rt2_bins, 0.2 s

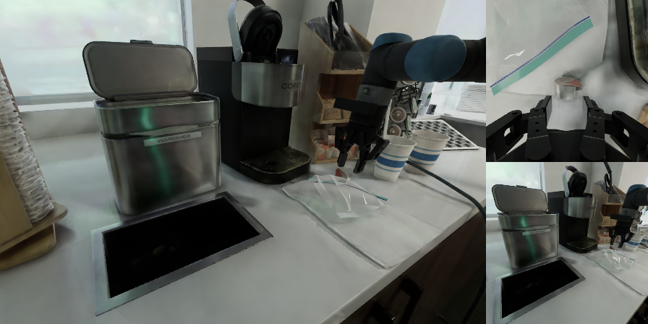R 579 -92 55, 0 19 -98, 100 -1 0, 39. Camera 261 453 307, 76 -50 -41, -54 -84 2

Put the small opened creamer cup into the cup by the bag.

0 128 129 120 128 128 128 138
